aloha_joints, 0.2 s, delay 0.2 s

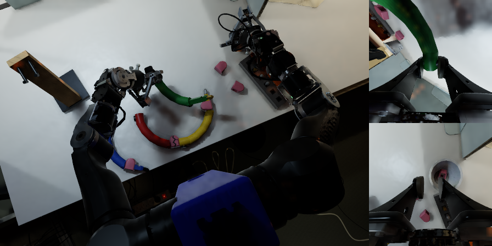R joints 27 42 -27 66 51 -9 -40, 408 -323 122, 59 -5 -80, -12 -99 -2, 32. L joints -55 -5 81 31 81 7 -47, 395 -16 84, 7 -60 -80, 26 79 -56, 30. Camera 93 12 919, 14 -6 -99, -41 -91 0
[-0.960, -0.089, 1.406, 0.540, 1.405, 0.128, -0.812, 0.36, 0.468, 0.730, -0.469, 1.157, 0.883, -0.160, -0.700, 0.38]

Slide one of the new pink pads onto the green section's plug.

[-0.967, -0.082, 1.409, 0.530, 1.407, 0.126, -0.816, 0.00, 0.338, 0.738, -0.602, 1.112, 0.754, 0.241, -0.384, 0.36]
